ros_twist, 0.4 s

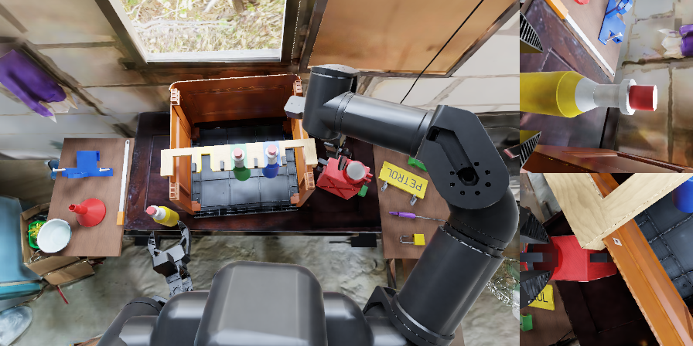R 445 -215 277, -14 -25 -96, 90 -44 -1, 29. L 243 314 93, 86 39 -34, 41 -91 0, 80. Camera 150 -1 1049, 28 1 -96, 0 -100 -1

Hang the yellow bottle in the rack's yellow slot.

right_twist: {linear: {x: 0.008, y: 0.018, z: 0.070}, angular: {x: 0.00, y: 0.00, z: 0.00}}
right_gripper: {position: 0.032}
left_twist: {linear: {x: -0.001, y: -0.001, z: 0.000}, angular: {x: 0.00, y: 0.00, z: 0.00}}
left_gripper: {position: 0.080}
